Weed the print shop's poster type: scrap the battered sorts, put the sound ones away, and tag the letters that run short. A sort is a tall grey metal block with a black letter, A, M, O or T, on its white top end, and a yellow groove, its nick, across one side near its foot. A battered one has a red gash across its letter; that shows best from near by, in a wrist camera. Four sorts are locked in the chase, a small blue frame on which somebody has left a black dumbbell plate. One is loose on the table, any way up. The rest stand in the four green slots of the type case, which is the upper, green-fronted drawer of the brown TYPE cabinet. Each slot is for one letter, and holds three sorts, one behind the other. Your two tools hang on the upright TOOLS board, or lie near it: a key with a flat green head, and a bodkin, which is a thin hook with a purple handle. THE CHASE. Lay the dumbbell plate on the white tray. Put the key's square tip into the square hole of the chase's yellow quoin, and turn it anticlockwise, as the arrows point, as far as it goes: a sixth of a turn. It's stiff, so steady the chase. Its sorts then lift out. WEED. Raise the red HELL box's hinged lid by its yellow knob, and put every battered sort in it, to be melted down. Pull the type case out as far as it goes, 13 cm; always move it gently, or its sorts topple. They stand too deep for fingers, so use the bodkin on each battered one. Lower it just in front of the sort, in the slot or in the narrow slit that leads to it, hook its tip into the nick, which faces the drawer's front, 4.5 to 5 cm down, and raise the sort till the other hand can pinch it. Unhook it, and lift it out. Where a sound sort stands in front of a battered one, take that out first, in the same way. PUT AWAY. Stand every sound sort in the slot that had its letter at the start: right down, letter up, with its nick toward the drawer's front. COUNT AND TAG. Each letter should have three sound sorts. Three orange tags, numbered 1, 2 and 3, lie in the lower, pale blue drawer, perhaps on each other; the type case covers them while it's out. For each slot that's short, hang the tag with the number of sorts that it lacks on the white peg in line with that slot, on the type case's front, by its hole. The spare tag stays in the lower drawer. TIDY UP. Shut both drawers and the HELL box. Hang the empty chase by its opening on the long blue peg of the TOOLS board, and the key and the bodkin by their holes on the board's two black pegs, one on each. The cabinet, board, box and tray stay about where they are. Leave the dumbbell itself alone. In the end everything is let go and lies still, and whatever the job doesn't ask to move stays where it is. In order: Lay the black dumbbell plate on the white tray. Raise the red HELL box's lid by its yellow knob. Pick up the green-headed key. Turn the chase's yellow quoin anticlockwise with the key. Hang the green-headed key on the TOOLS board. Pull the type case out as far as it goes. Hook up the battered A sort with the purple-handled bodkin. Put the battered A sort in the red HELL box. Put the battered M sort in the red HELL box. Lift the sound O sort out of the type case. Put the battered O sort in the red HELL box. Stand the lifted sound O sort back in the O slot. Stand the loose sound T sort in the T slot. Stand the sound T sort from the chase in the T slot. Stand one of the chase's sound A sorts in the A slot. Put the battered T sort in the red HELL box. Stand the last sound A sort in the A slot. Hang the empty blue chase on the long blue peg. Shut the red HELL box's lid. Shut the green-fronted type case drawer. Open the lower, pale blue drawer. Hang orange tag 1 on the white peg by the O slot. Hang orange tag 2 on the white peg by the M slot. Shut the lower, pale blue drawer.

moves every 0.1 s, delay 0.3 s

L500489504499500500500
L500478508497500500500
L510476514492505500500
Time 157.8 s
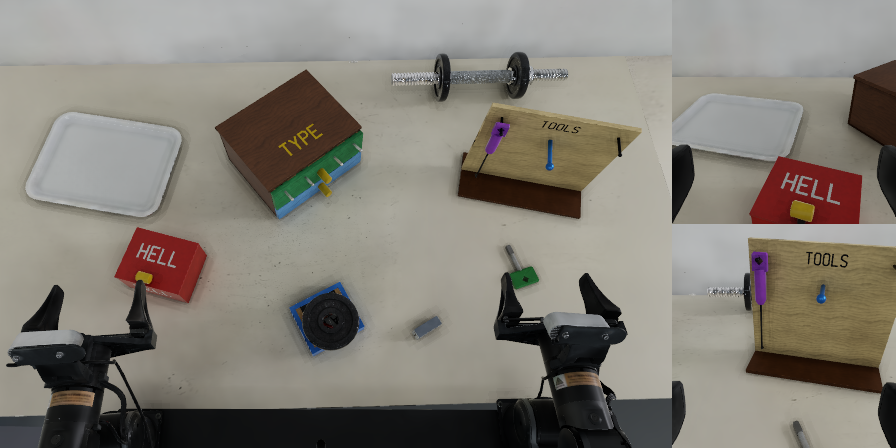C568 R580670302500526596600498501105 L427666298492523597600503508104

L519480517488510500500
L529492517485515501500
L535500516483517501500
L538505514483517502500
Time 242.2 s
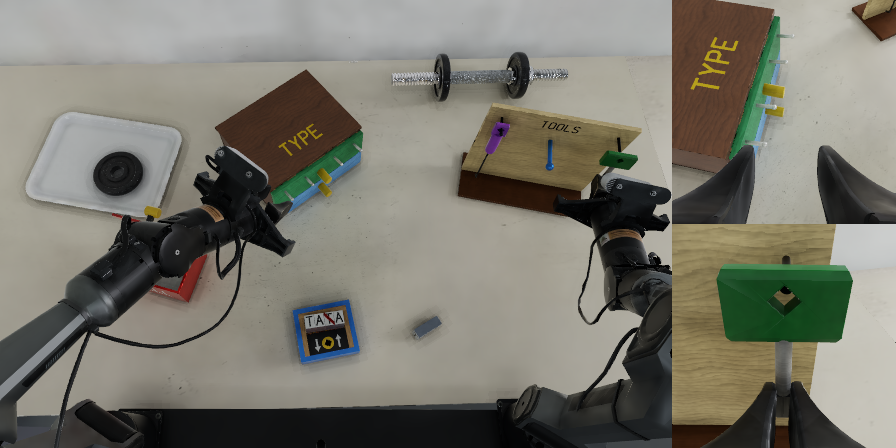C568 R616684348517540590598499481007 L486668331546568557577500437036

R501500507
R502501508
R502501509
R502501509
R502501508
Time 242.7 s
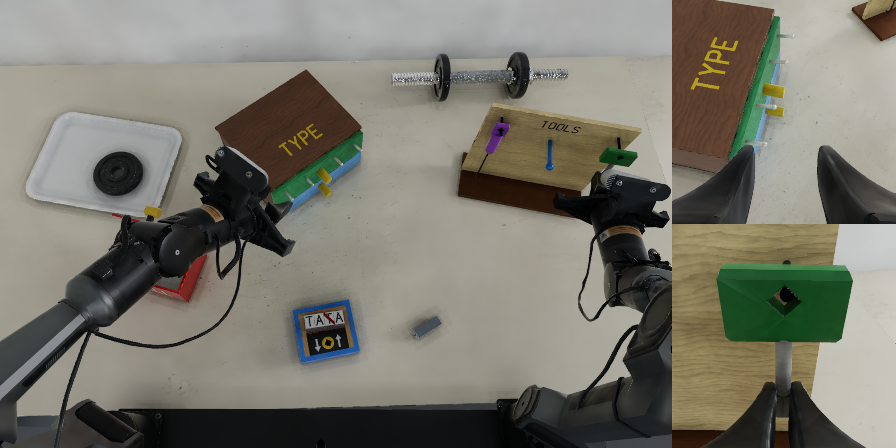C568 R616684350517540590598499482007 L486668331546568557577500437036

R502502507
R501502504
R500501502
hold
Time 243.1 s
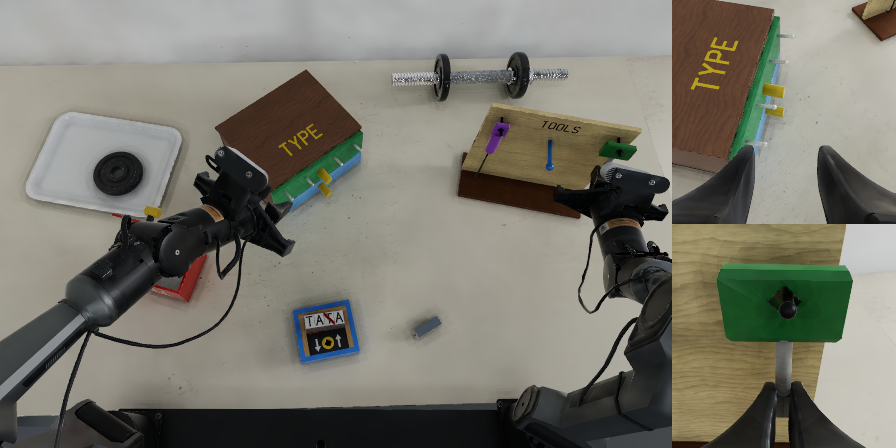C568 R617684353517540590598499482007 L486668331546568557577500437036

hold
R500500500501500499517
R500500500501500499517
R500500500501500500512
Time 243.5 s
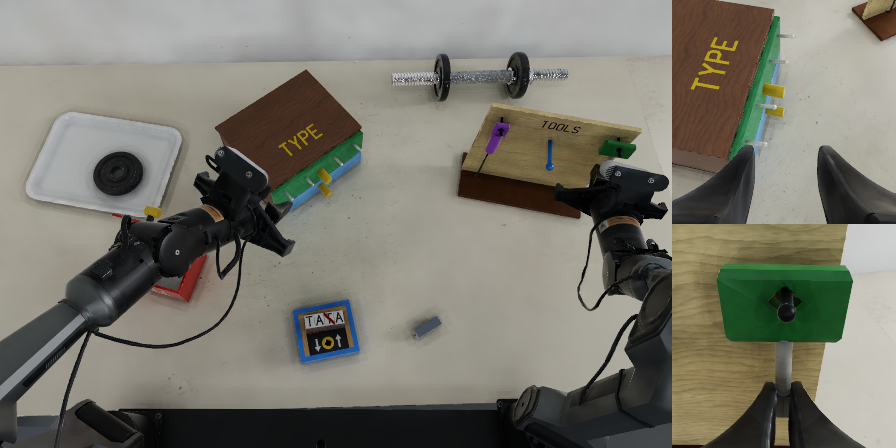C568 R617685353518540590598499481009 L486668331546568557577500437036

hold
hold
hold
hold
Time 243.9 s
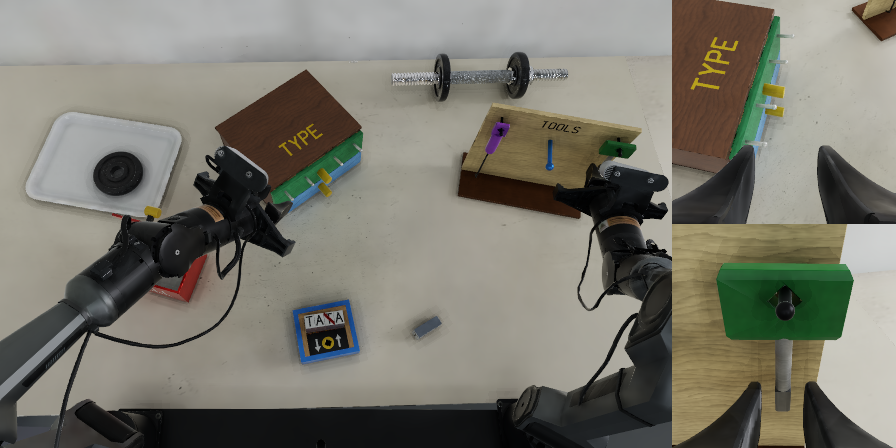C568 R617685353518540590598498481023 L486668331546568557577500437036

R499498493
R499496486
R498497487
R498494487
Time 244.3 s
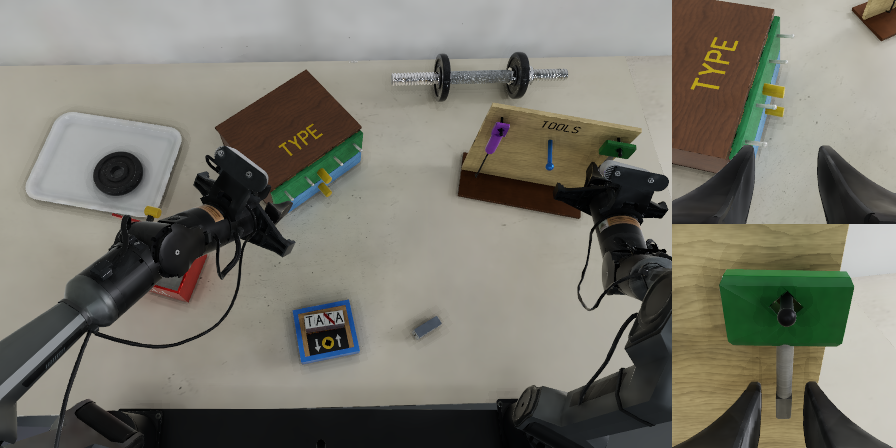C568 R617685353518539590598499481023 L486668331546568557577500437036

R497494487
R497493487
R497494488
R498496491
